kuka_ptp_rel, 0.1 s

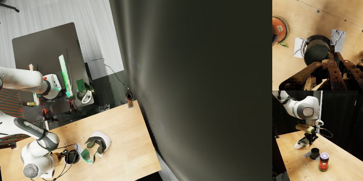R joints -11 12 21 -126 -6 136 -11, 532 87 158, -4 0 -100, -41 91 2, 7. Camera 492 629 1258, -23 7 -97, 28 96 0

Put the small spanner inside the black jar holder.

PTP_REL {A1 0.02, A2 1.01, A3 -0.20, A4 0.35, A5 -0.19, A6 0.82, A7 0.08}
GRIP(0.1)
